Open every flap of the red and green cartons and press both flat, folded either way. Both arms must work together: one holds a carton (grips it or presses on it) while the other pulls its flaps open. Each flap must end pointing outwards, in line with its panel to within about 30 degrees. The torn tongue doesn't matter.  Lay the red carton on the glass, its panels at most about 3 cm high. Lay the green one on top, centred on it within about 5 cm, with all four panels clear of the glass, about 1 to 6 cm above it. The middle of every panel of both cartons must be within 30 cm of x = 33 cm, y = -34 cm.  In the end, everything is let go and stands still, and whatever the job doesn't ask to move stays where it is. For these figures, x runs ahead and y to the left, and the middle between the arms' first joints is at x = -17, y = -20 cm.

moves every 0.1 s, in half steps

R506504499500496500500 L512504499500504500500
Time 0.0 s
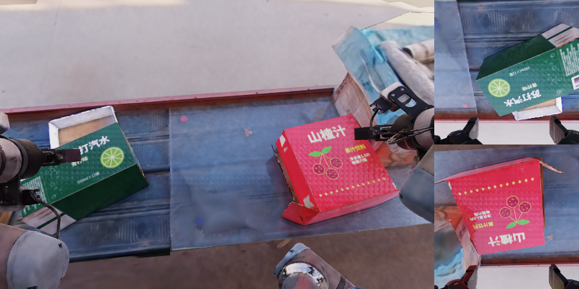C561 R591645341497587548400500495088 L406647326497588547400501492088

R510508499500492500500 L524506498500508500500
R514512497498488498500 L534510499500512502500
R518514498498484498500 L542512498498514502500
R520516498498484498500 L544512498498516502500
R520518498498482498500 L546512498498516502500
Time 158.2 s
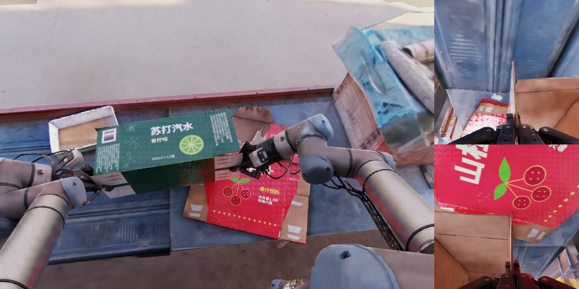C561 R509712347424564489513499401003 L416710331570571513479502598003

R547500496500508500497 L542502524500508500498
R547500496500508500497 L542500524500508500498
R547500496500508500497 L542500524502506500498
R547500496500508500497 L542500524502506500498
R547500496500508500497 L542500526502506500498
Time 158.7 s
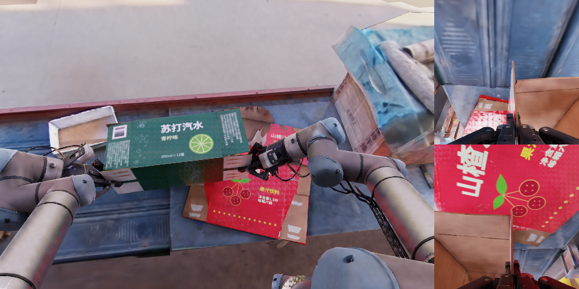C561 R516711346424564493509499400003 L422710334570571511483501599003

R547500496500508500497 L542502526500508500498
R547500496500508500497 L544502526500508500498
R547500496500508500497 L544502526500508500498
R544500498500508500497 L542502524500508500498
R544500498500508500497 L542500524500506500498
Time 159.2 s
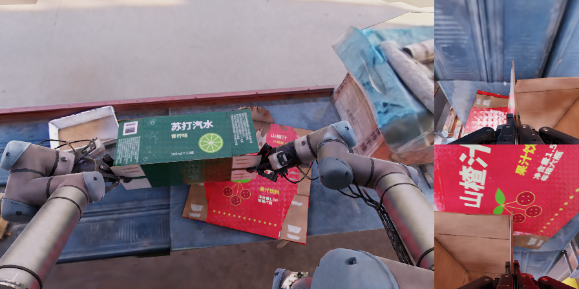C561 R523711346423564496504499400003 L429710338570571508487501599003

R542500498502508500497 L540500526500506500498
R542500498502508500497 L542500526500506500498
R544500498502508500497 L542500528500506500498
R544502498500508500497 L542502528500508500498
R544502498500508500497 L544502528500508500498
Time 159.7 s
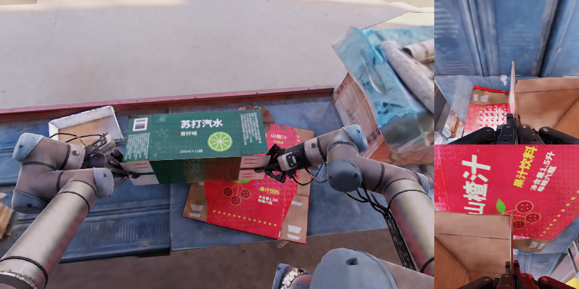C561 R530711346423564500500500400003 L435710341571571506491501600003

R544502498500508500497 L542502526502508500498
R542500498500506500497 L540500526502506500498
R540500500500506498497 L540500526502506500498
R540500500500506498497 L540500526500506500498
R540500500500508498497 L542500528500506500498
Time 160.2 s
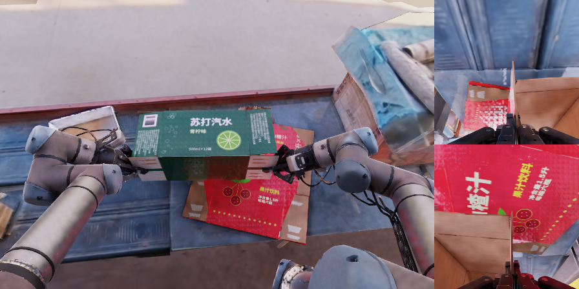C561 R536711346423564502497500400003 L441710345571571504495500600003

R542500500500508500497 L542502528500508500498
R542500500500508500497 L542502528500508500498
R542500500500508500497 L542502528500508500498
R542500500500508500497 L542502528500508500498
R540502500500508500497 L542502526500506500498
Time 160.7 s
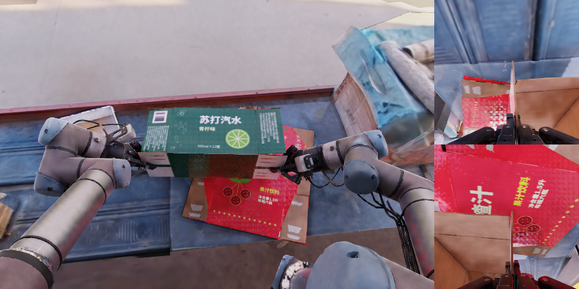C561 R542711346424564506493500400003 L447710349571570501499500600003

R540502500500508500497 L542502528500506500498
R538502499500508500497 L542502528500506500498
R538500501500506500497 L542500528502506500498
R538500501500506500497 L542500528502506500498
R540500502500506500497 L542500528502506500498
